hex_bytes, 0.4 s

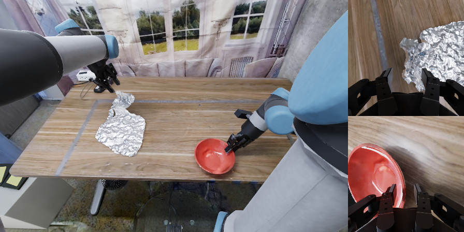R 243 609 375, -44 88 -15, 83 47 29, 32. L -294 482 653, 38 93 -2, -24 7 -97, 50. Camera 658, 0 73 68, 100 0 0

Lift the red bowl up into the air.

8008018348008008009E5800800800800800800691
